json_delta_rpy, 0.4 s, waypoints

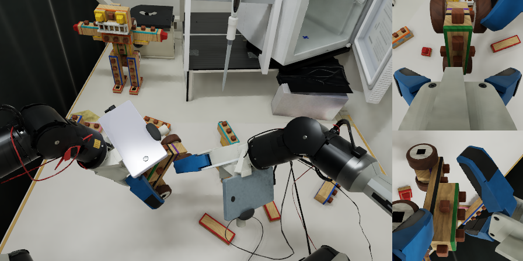R 215 -32 180, 26 62 -74, -50 74 45, 47. L 212 67 152, 35 -43 -83, -84 -53 -8, 29. Camera -136 -16 705, 66 -5 -75, -3 -100 5

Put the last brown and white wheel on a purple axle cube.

{"right": {"position": {"x": 10.3, "y": 2.3, "z": 4.4}, "rotation": {"roll": 0.6, "pitch": -1.2, "yaw": -0.7}, "grip": 0.02}, "left": {"position": {"x": -5.7, "y": -3.2, "z": -1.5}, "rotation": {"roll": -0.2, "pitch": 0.6, "yaw": -1.0}, "grip": 0.00}}
